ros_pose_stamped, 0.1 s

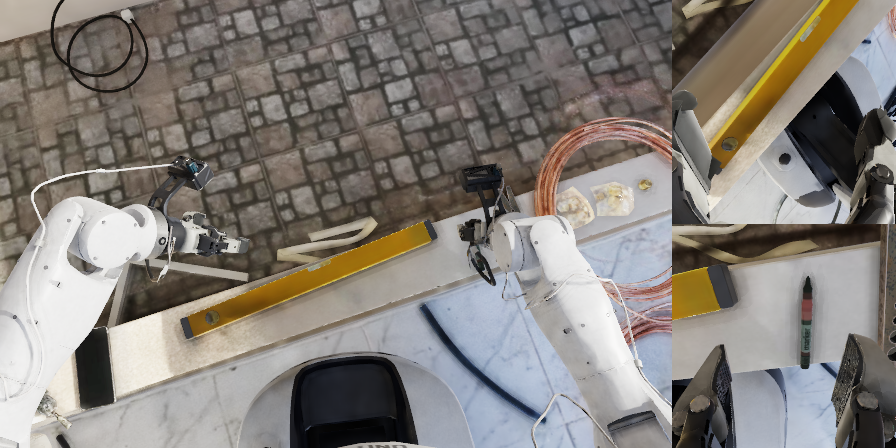R 416 -287 124, 34 2 -94, 6 -100 0, 71. L 422 190 238, 9 -52 -85, -45 -78 43, 94. Camera 225 15 1099, 23 -2 -97, -11 -99 0
right_pose: {position: {x: 0.4159, y: -0.2875, z: 0.1237}, orientation: {x: -0.984, y: -0.031, z: -0.173, w: 0.007}}
right_gripper: {position: 0.0713}
left_pose: {position: {x: 0.4220, y: 0.1899, z: 0.2381}, orientation: {x: 0.939, y: -0.209, z: 0.105, w: 0.254}}
left_gripper: {position: 0.0944}

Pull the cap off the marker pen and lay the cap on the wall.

right_pose: {position: {x: 0.4101, y: -0.2869, z: 0.1109}, orientation: {x: -0.985, y: -0.031, z: -0.167, w: 0.007}}
right_gripper: {position: 0.0699}
left_pose: {position: {x: 0.4183, y: 0.1857, z: 0.2264}, orientation: {x: 0.938, y: -0.211, z: 0.098, w: 0.259}}
left_gripper: {position: 0.0937}
